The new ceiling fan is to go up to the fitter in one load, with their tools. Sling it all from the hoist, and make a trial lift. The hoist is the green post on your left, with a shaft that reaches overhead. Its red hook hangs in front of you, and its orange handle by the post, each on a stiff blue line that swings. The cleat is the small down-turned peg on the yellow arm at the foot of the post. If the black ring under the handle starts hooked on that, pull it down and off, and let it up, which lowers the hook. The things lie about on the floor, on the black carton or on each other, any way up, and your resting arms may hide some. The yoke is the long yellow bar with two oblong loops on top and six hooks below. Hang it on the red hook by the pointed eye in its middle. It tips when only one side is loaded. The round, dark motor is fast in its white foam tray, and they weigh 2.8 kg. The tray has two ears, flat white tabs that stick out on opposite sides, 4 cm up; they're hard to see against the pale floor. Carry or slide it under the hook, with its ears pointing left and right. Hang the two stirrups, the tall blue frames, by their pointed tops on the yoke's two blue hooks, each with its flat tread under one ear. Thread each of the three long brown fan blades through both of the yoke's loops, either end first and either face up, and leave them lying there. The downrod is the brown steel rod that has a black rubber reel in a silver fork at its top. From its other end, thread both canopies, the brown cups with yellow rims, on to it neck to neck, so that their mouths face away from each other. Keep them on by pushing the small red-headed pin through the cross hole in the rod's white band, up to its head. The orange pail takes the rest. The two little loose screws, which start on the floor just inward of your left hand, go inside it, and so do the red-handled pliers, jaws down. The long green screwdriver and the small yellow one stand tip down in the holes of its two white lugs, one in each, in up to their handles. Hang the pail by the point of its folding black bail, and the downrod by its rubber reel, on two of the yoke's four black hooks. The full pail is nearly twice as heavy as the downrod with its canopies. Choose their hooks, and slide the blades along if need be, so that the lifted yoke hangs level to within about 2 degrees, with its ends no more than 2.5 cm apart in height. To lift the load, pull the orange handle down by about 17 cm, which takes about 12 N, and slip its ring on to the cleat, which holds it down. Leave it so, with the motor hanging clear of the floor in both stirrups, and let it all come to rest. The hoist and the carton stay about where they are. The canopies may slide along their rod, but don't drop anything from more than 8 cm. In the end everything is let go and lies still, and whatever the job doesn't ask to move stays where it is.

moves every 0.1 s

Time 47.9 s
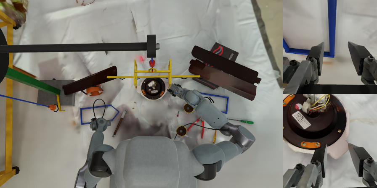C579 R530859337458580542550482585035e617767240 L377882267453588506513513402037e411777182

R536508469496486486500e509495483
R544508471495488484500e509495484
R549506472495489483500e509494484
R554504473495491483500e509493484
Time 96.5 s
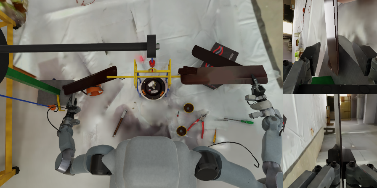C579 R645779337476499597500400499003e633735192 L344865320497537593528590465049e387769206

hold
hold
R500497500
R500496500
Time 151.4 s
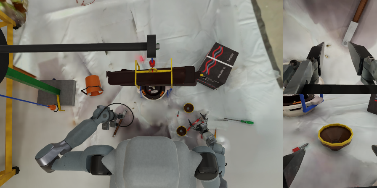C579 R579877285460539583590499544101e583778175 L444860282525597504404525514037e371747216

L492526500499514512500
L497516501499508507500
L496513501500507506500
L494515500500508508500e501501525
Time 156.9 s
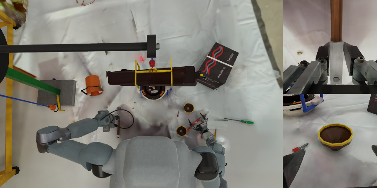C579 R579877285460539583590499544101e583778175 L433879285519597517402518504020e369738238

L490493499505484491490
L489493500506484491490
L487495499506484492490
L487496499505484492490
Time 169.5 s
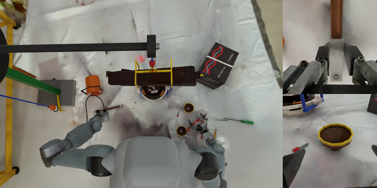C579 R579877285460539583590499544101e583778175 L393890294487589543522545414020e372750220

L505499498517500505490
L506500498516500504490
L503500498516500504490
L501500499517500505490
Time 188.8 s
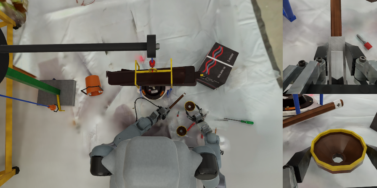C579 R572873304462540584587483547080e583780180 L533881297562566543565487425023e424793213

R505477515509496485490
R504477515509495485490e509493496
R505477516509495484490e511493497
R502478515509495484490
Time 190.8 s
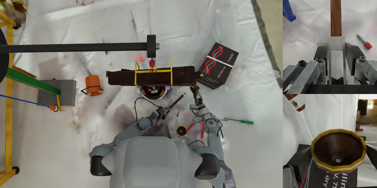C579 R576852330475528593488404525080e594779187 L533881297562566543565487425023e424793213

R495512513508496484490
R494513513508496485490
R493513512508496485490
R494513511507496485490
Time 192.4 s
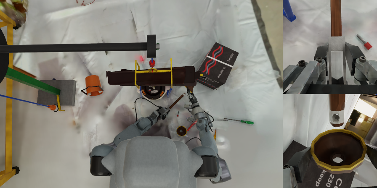C579 R568863334475521594453412507080e590785196 L533881297562566543565487425023e424793213

hold
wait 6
R501501498
R501503496
R495506490
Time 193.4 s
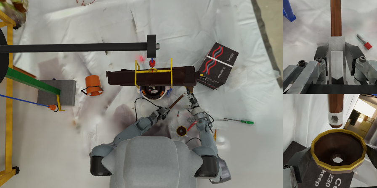C579 R568863333475521594453412507080e590785195 L533881297562566543565487425023e424793213

R488508485
R483509482
R484508483
R484507484
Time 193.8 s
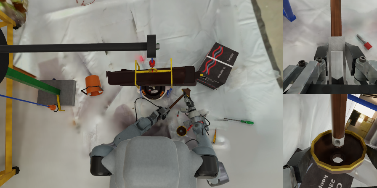C579 R562866328475521594453412507080e587785192 L533881297562566543565487425023e424793213

R484507484
R488506488
R493504492
R495503494
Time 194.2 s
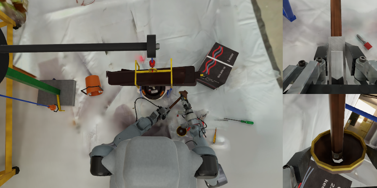C579 R557868323475521594453412507080e585785190 L533881297562566543565487425023e424793213

R495504493
R493505492
R493505491
R494504493
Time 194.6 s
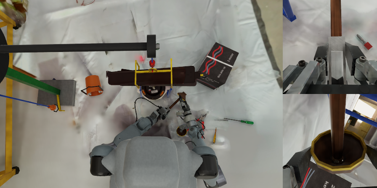C579 R555869321475521594453412507080e583785189 L533881297562566543565487425023e424793213

R495503494e504499500
R496503495e505499501
R494503494
R496503495
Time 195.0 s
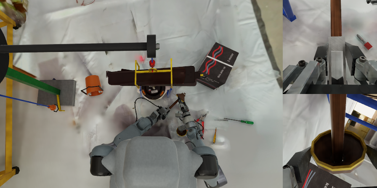C579 R553870318475521594453412507080e584785189 L533881297562566543565487425023e424793213

R495503494
R495504494
R497503496
R499501498
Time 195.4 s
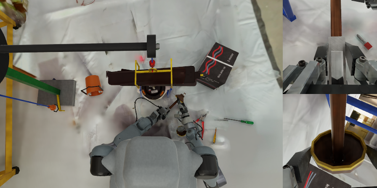C579 R551871317475521594453412507080e583785188 L533881297562566543565487425023e424793213

hold
hold
hold
hold
R500500500500499500522
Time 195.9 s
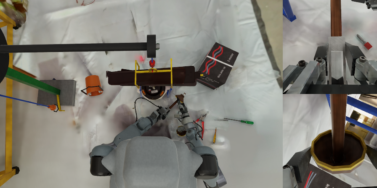C579 R551871317475521594453412507080e583785188 L533881297562566543565487425023e424793213

R500500500500499500522
R500500500500500500520
R500501500500500500507
hold
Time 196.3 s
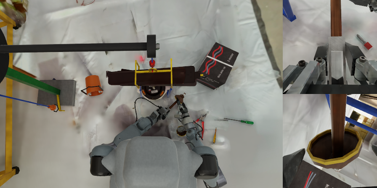C579 R551871317474521594453412507101e583784188 L533881297562566543565487425023e424793213

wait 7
R512493494
R523486488
R520490490
R512492488495502502500
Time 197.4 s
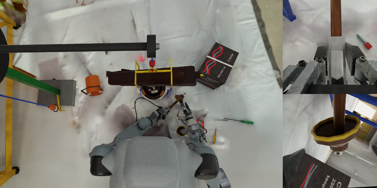C579 R557868313475523594453412509101e588780183 L533881297562566543565487425023e424793213

R511492483491503504500
R511493478488504505500
R506495477486505507500 Le496499506
R501495480487505507500 L486500494500505502490e480494507
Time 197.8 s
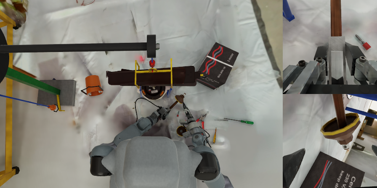C579 R561868304478538590462412528101e592773175 L533881295563566542564486424023e422792214

R501495483489504505500 L471499489501510504490
R501496485490504504500 L464500489501511504490
R501497484490504505500 L468498488501511503490
R501497484489504505500 L468498488502511504490
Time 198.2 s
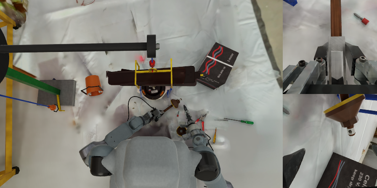C579 R561868297480551584471415544101e593767169 L519881290565569532552490415023e409787217

R502498484490504505500 L468499489502511504490
R501496485490504505500 L468498492502511502490
R502499482488504505500e508487493 L465498494502511501490
R501497485490503505500e508488495 L465500496502510502490
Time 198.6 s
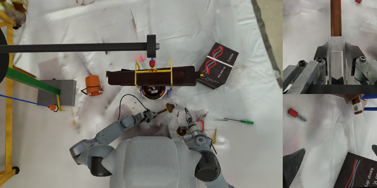C579 R561868290480562576481422559101e595763165 L506881286568570523538493408023e397780220

R501497485490503505500 L465500499502511501490
R502498483488504505500 L465499501502512500490
R502497485490504504500 L462502505502509501490
R501497486490504504500 L463503507502509499490
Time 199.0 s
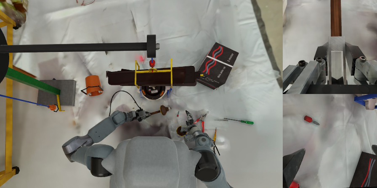C579 R562868283479572566490431572101e596759163 L494880286572568513522495403023e390774225

R501499484489504505500 L463502507503511498490
R502498486490503505500 L460503510503510499490
R502498485490503504500 L460503511502509499490e495495510
R502498484489504504500 L460503511502510498490e498497511
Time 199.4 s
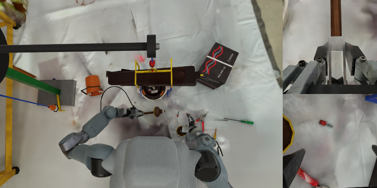C579 R562868277477579557498441581101e597757162 L482880288576565504507498400023e387771229

R502498484489504505500 L460503513503509498490
R503498482487505506500 L473503512502504500490
R504499478485505506500 L487503507
R504499477484505506500 L497500502
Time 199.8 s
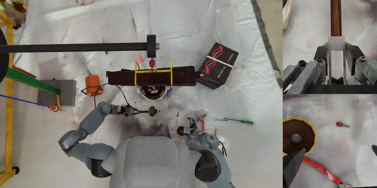C579 R562868267472587540511462592101e599755162 L473881291577564499499500400023e387770232

R504499477484506506500 L497500502
R504499480486506506500 L497500502
R504499484488504505500 L497500502
R504500487490503504500 L497500502
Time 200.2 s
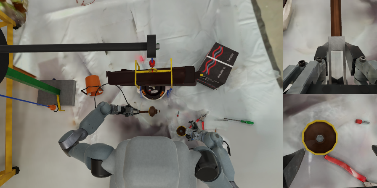C579 R562868259466591525519481596101e601755163 L473881291577564499499500400023e387770232

R504500494495502502500 L497500502
R503500494496502501500 L498500502
R502500492494502502500 L498500502
R502500492494502502500 L498500502
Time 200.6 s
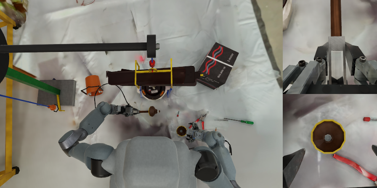C579 R562868255463591518523491597101e602755165 L473881292577564499499500400023e387770232

R504500494495502501500
R502500493495502502500
R502500493495502502500
R503501495496502501500
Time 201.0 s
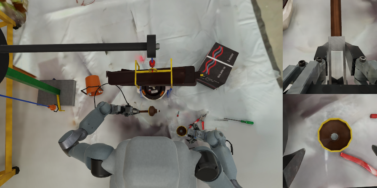C579 R563868252461591512526498597101e603756165 L472881292577564499499500400023e387770232

R502500499
hold
hold
hold
R496512501
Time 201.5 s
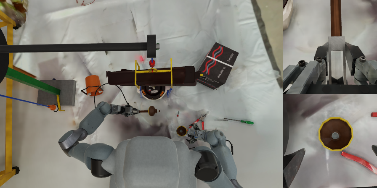C579 R563869252461591512526499596101e603756166 L472881292577564499499500400023e387770232

R490524502
R490519500
R492516500
R492518502
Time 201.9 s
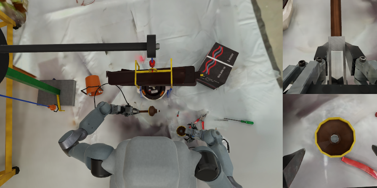C579 R560876253461591512526499596101e601761168 L472881292577564499499500400023e387770232

R490518500
R494511499
R495509500
R495510500
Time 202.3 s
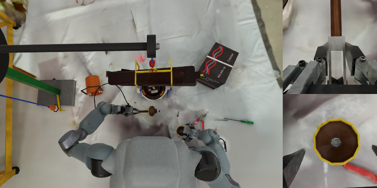C579 R558882254461591512527499596101e599764170 L472881292577564499499500400023e387770232

R495509500
R496508499
R496507500
R496507500
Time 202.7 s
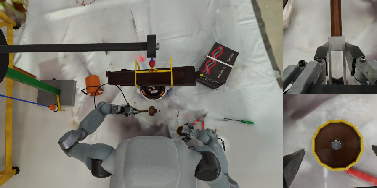C579 R556884254461591512527499596101e598766171 L472881292577564499499500400023e387770232

R496507500
R497506500
R497503499500500500460
R499501500501500500460
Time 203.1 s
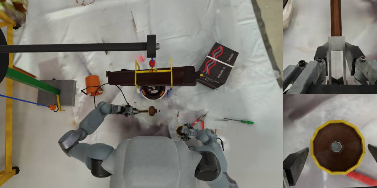C579 R556886254461591512527499596092e597767172 L472881292577564499499500400023e387770232

R499500499500500500460
R499500498500499500460
R499500499500499500460
R499500499500500501460
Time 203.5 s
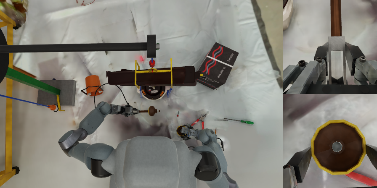C579 R555886254461591512526498596080e597767172 L472881292577564499499500400023e387770232

hold
hold
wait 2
R499487500
R499473501
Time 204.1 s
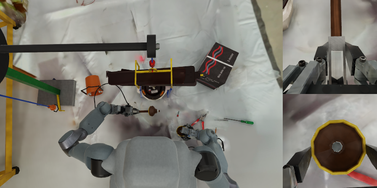C579 R555883254460591512527499596080e597766171 L472881292577564499499500400023e387770232

R495471507498503504490
R492477511496506508490
R492484515494509510490
R492488517493510511490
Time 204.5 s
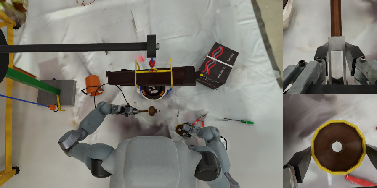C579 R552874258450586510535510593080e597767172 L472881292577564499499500400023e387770232

R492491517493510511490
R491492517493511512490
R490493517492511512490
R491494517491511512490
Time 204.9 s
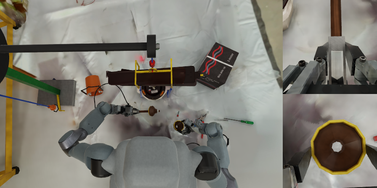C579 R547870265436576510546527585080e595773177 L472881292577564499499500400023e387770232

R491493518492511513490
R491494518492511513490
R491494517491512512490e499509514
R490493517492512512490e502507513
